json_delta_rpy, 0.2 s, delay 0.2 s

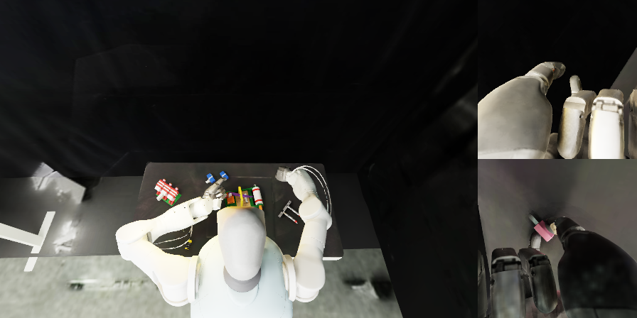R 628 -299 13, 40 -29 -87, -59 -80 0, 16, tips -34 -83 199, -31 -105 199, -18 -76 102, 2 -77 94, 20 -85 82. L 510 73 225, 60 -75 27, 33 -7 -94, 16, tips -43 87 193, -42 110 193, -20 77 100, 0 79 94, 18 86 83. Camera -91 25 1366, 54 -2 -84, -2 -100 1

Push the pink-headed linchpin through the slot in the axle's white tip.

{"right": {"position": {"x": -1.1, "y": 0.1, "z": -2.0}, "grip": 0.16}, "left": {"grip": 0.19}}
